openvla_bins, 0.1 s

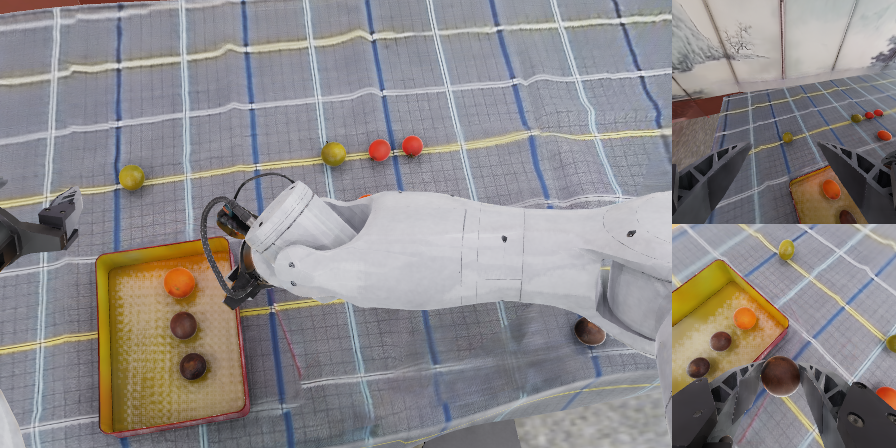R -102 53 867, -32 12 94, 62 -73 30, 41. L -332 -38 740, 11 -50 86, 99 14 -5, 79. Camera 901, 0 -40 -92

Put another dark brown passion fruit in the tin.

108 135 126 128 128 128 119 128 128 128 128 128 128 255
